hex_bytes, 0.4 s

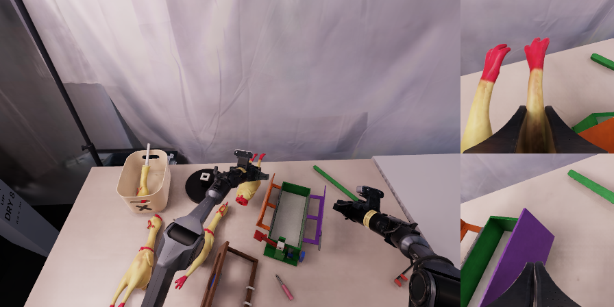R 372 728 463, -27 57 78, 92 40 3, 0. L 95 756 647, 54 53 66, 84 -25 -48, 15. Camera 894, -1 71 70, 100 2 0

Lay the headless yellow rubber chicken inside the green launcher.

800800800800800800FFFAC3A5B5C787789E87DFFF
